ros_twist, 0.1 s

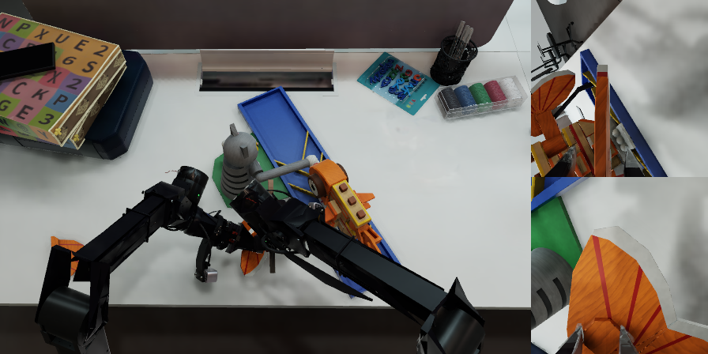R 338 17 106, 42 13 -90, -90 -1 -43, 22. L 297 40 82, -23 -83 -50, 39 39 -83, 28. Camera 5 1 938, 47 2 -88, 0 -100 -2

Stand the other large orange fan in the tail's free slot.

right_twist: {linear: {x: 0.000, y: 0.000, z: 0.000}, angular: {x: 0.00, y: 0.00, z: 0.00}}
right_gripper: {position: 0.000}
left_twist: {linear: {x: 0.000, y: 0.000, z: 0.000}, angular: {x: 0.00, y: 0.00, z: 0.00}}
left_gripper: {position: 0.027}
